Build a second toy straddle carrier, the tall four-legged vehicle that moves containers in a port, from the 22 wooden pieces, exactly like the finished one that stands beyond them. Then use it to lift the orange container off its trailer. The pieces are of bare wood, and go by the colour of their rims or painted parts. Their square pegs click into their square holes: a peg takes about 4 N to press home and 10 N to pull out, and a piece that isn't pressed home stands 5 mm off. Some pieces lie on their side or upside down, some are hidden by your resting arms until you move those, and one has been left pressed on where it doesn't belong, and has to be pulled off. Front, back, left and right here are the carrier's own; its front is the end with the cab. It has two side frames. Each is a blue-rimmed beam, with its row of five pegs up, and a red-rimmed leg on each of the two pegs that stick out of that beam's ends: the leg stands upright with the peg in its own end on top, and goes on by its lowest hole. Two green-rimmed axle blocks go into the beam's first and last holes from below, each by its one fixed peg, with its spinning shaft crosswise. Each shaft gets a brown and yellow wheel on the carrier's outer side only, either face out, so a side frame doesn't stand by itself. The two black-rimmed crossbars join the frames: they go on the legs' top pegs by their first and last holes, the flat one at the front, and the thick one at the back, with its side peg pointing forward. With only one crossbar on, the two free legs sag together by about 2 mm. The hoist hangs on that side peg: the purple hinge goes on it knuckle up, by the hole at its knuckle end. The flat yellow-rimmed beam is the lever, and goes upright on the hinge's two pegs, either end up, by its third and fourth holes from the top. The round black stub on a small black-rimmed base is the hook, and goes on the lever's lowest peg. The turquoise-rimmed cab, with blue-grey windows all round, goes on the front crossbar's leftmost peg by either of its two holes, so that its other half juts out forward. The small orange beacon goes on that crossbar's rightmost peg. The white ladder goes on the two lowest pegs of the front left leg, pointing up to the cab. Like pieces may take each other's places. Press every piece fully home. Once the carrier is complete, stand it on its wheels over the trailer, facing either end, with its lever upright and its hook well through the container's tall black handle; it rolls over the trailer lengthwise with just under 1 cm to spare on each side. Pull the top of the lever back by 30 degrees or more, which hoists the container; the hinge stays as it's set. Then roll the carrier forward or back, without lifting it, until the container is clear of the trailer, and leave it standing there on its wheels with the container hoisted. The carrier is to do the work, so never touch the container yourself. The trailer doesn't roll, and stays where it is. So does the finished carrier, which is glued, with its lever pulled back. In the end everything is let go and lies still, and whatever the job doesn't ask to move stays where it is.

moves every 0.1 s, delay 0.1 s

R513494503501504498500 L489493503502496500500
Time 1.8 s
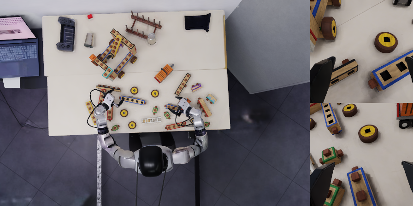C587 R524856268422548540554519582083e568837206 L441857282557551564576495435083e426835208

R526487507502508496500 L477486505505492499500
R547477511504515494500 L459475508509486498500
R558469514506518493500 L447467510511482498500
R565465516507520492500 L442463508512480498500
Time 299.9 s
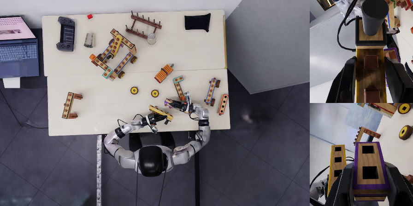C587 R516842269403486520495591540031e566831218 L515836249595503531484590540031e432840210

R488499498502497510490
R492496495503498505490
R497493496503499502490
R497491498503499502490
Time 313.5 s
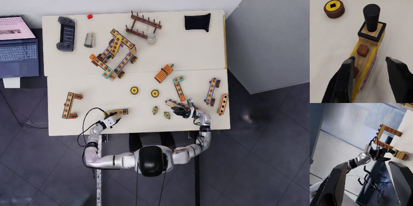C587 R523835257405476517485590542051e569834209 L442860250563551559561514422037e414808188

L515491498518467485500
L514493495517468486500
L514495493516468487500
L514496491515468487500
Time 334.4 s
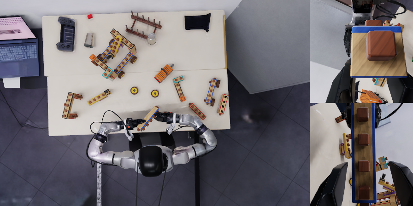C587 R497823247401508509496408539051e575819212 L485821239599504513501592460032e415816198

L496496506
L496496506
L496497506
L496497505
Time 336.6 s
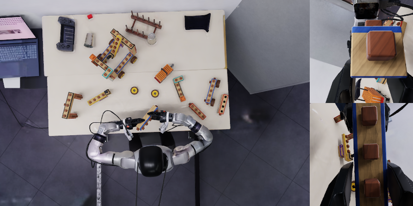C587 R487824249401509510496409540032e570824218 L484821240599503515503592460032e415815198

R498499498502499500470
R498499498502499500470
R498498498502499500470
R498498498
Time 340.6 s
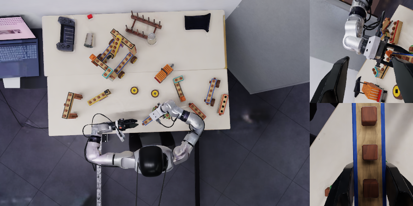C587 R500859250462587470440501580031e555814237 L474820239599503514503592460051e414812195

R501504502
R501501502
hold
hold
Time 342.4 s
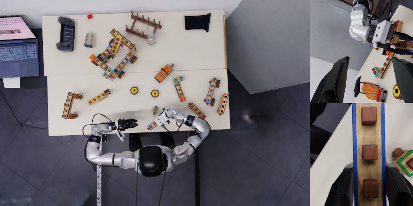C587 R507861241463588470439501579031e563814231 L474820239599503514503592460051e414812195

R503506497
R503504497
R502503498
R502502498
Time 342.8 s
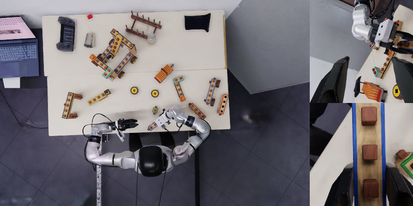C587 R508863241462588470439501579031e564814230 L474820239599503514503592460051e414812195

R502502499
R501502499
R501502499
hold
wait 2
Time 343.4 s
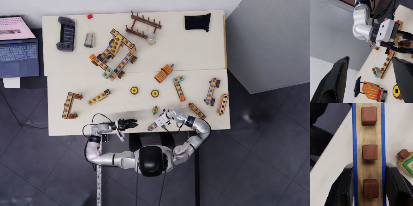C587 R508863240463588470439501580031e564815230 L474820239599503514503592460051e414812195

hold
R501501499
R501501498500501499490
R501502498
R500503499
R500503500
R500502500
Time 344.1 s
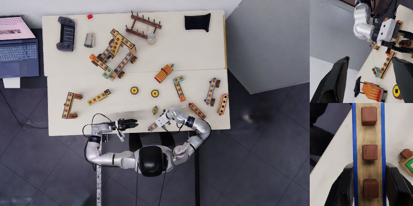C587 R508864240463588471440502580031e564815230 L474820239599503514503592460051e414812195

R500502500
R499502500
R499503500
R500504500
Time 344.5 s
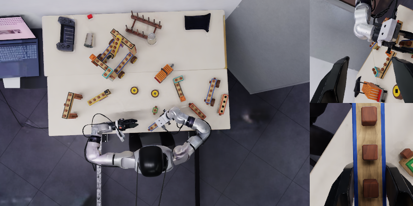C587 R508864240463588471440501580031e564815230 L474820239599503514503592460051e414812195

R500506500
R500507499
R499506499
R500506498
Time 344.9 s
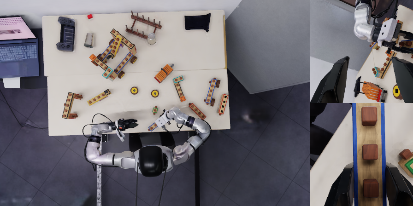C587 R508864240463588471438500579031e564815230 L474820239599503514503592460051e414812195

R500506498
R500506498
R501506498
R501506498
R500505498
R501506498
R501506498
R501505498
R501506498
R501506497
R501506498
R501502498
R501498498
R501496497
R501493499
R499494499
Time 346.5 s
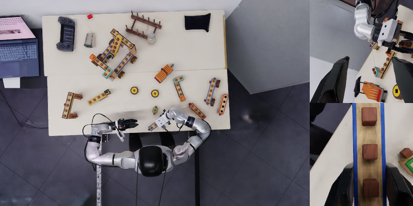C587 R509864240464589471440501580031e564815230 L474820239599503514503592460051e414812195

R498495500
R499498500
hold
R499499500
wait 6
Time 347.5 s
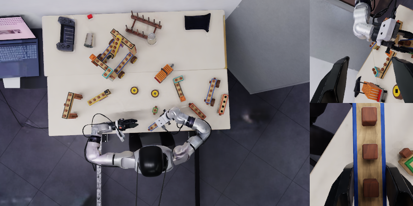C587 R508863240463588471440501580031e564815230 L474820239599503514503592460051e414812195

hold
R499500500499500502490
R499501499498500504490
R499501499498500503490
hold
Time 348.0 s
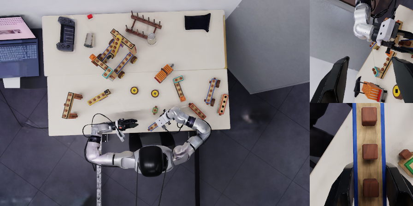C587 R508863240461587469440501580031e565815229 L474820239599503514503592460051e414812195

R500501501
R500502500
R500502499
R499502498
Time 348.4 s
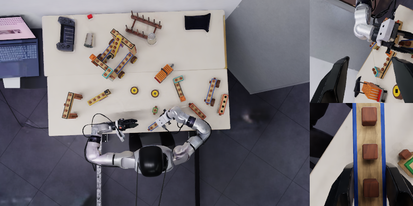C587 R508864240460587469440501580031e565815229 L474820239599503514503592460051e414812195

R500502498
R501503498
R502503499
R503502500
R503502501
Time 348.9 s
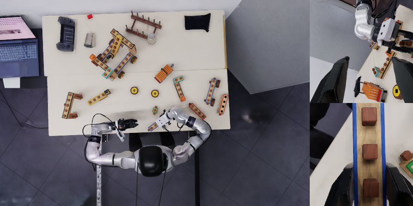C587 R508864239460586469440501580031e565815229 L474820239599503514503592460051e414812195

R503502502
R501502502
R500502502
R500503501
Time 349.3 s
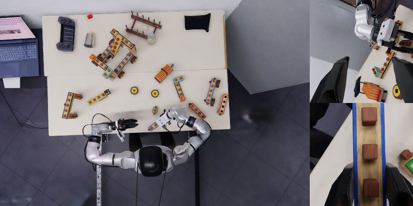C587 R508864240460586469440501580031e565815229 L474820239599503514503592460051e414812195

R499503501
R499503500
R499503498
R499503497
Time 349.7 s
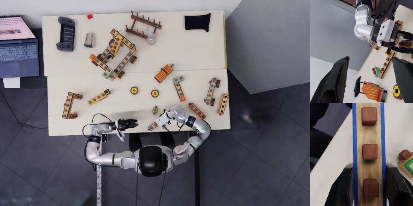C587 R508864240460586469440501580031e565815229 L474820239599503514503592460051e414812195

R499503496
R500503496
R501503496
R503503496
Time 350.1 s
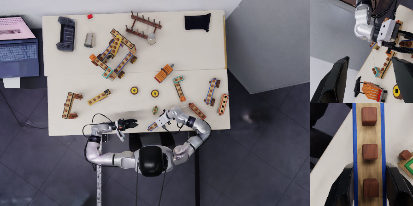C587 R508864240460587470440501580031e565815229 L474820239599503514503592460051e414812195

R503503497
R503503498
R503504499
R503504500
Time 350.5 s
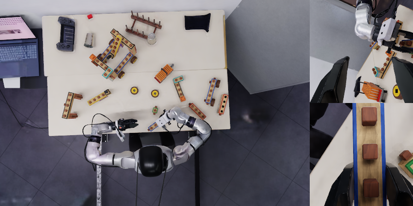C587 R508864240459586470440500580031e565815229 L474820239599503514503592460051e414812195

R503504501
R501504501
R500504500
R500506499
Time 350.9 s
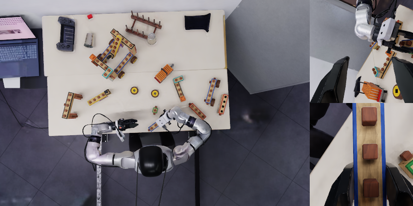C587 R508864240460586469439500579031e565815229 L474820239599503514503592460051e414812195

R500507499
R500507500
R500507499
R501507498
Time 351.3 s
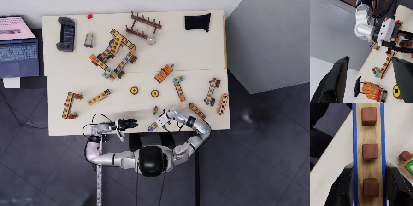C587 R508864240460586469439500579031e565816229 L474820239599503514503592460051e414812195

R501507498
R501506498
R501506498
R501506498
R502506498
R502506498
R502506498
R502506498
R502507498
R502506498
R502503499
R502499499
R502497499
R502494499
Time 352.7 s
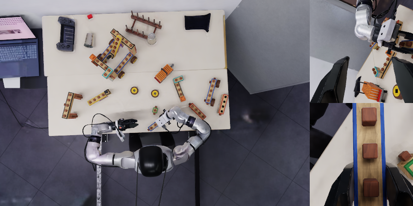C587 R508864240460586469440501580031e565815229 L474820239599503514503592460051e414812195

R501495499
R500497499
hold
R500501500
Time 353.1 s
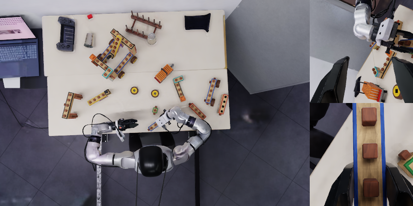C587 R508863240460586469440501580031e565815229 L474820239599503514503592460051e414812195

hold
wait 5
R500501500500499501490
R500501500499499503490
hold
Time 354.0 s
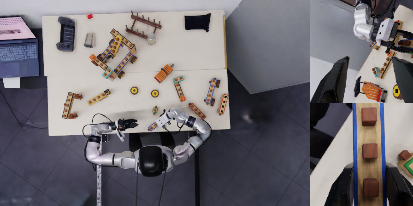C587 R508863240459586468439501580031e565815229 L474820239599503514503592460051e414812195

hold
R500500501
R500501500
R500502502
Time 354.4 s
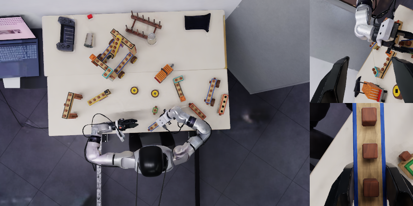C587 R508864240458585468439500579031e565816229 L474820239599503514503592460051e414812195

R501501504
R500501503
R498502501
R497502499
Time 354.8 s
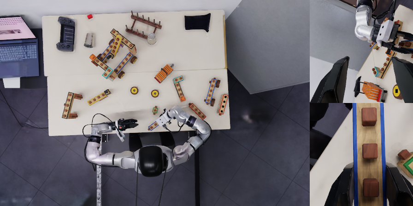C587 R508864240458585468439500580031e565816229 L474820239599503514503592460051e414812195

R498502498
R499501497
R500501495
R501501495
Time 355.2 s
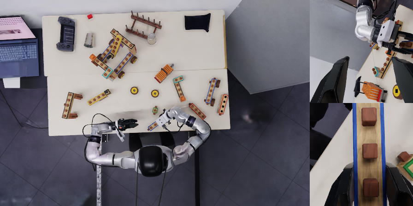C587 R507864240458585468439500580031e565816229 L474820239599503514503592460051e414812195

R502501496
R504501498
R504502498
R504501499
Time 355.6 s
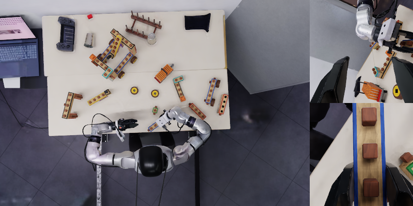C587 R508864239458585468440500580031e565816228 L474820239599503514503592460051e414812195

R503501501
R502501502
R502501503
R500501502
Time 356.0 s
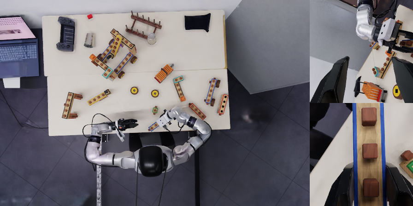C587 R508865240458585468440500580031e565816228 L474820239599503514503592460051e414812195

R499501501
R498501501
R498500500
R498500499
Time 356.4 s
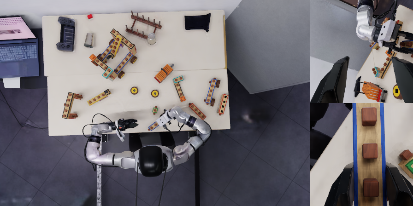C587 R508865240458585468440500580031e565816228 L474820239599503514503592460051e414812195

R498500498
R498500496
R499501495
R500501498
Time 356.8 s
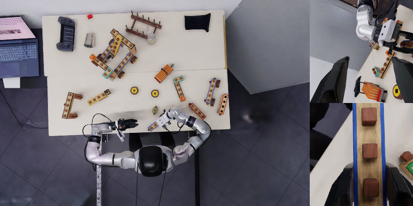C587 R507865239458585468439500580031e565817229 L474820239599503514503592460051e414812195

R502502502
R503503502
R502504501
R501503499
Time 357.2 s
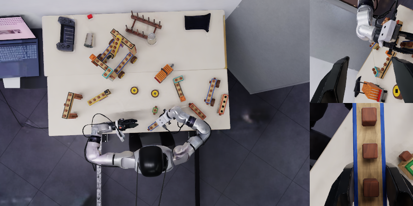C587 R508865240458585468440500580031e565817228 L474820239599503514503592460051e414812195

R501503499
R501502499
R501502499
R501502499
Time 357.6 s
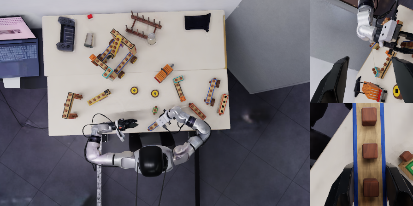C587 R508866240458585468439499579031e565817228 L474820239599503514503592460051e414812195

R501502499
R501502499
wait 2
R501504499499501499490
R502506498
R502507498498501499490
R502506497
R501505498
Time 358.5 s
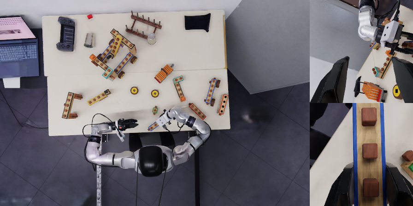C587 R508867240458585468439500580031e565817228 L474820239599503514503592460051e414812195

R501504497
R501504497
R501504497
R501502498
R500501499499500499490
R500500499
R499499500500500500490
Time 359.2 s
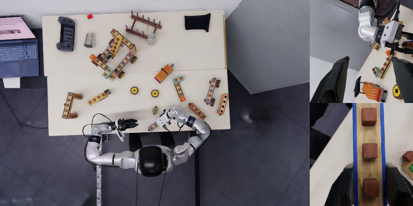C587 R508867240458585468439500579031e565817228 L474820239599503514503592460051e414812195

R500500500
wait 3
R500494500
R500488500
R502479500501501499490
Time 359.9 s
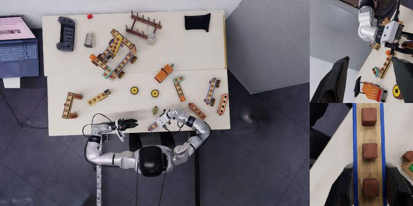C587 R509866240459586468440501580031e566816228 L474820239599503514503592460051e414812195

R501471500
R521484503505508494490
R541499504508515488490
R547508504509516486490
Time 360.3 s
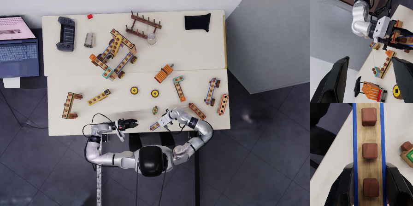C587 R517862240464590475449503586031e569812225 L474820239599503514503592460051e414812195

R541509503510512487490
R522512503507506493490
R509516502504501497490
R500513501
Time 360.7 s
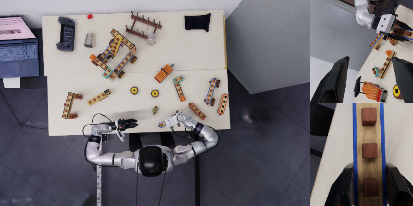C587 R527867241472595485459502591031e573808219 L474820239599503514503592460051e414812195

R500509502
R499504502
R499502502
hold
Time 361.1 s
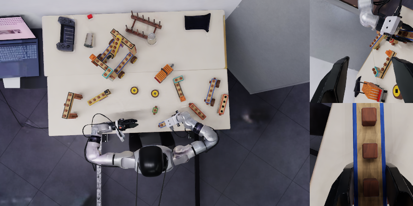C587 R527869241472595486458501591031e573809219 L474820239599503514503592460051e414812195

hold
hold
hold
R500501501500500500521
R500501501500501500521
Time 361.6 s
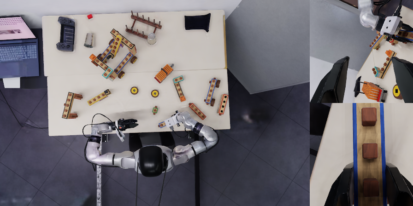C587 R527869241472595486458501591041e573810219 L474820239599503514503592460051e414812195

R500500500500500500518
hold
hold
hold
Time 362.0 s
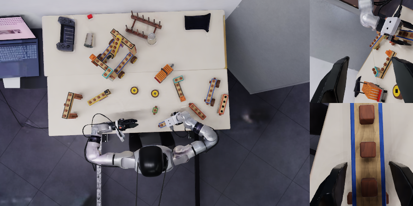C587 R527869241472595486458501591052e573809219 L474820239599503514503592460051e414812195

hold
R501494501
R503489502
R505480503
R506475503
R501477501500500500500
